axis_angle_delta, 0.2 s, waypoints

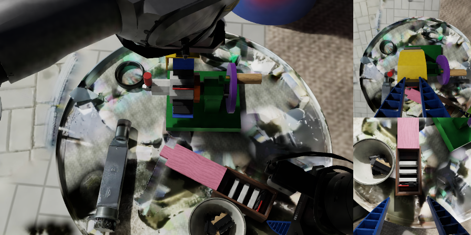R 277 -153 79, 17 37 -91, 90 -43 0, 72. L 506 35 229, 29 1 -96, 2 -100 0, 24. Camera 126 34 797, 41 1 -91, 3 -100 0

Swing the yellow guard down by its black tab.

right position: 0.0 0.0 0.0; rotation: 0.18 0.31 -0.93 0.1; gripper: 7.2
left position: -1.3 -0.1 -0.8; rotation: 0.17 0.99 -0.01 2.4; gripper: 1.3
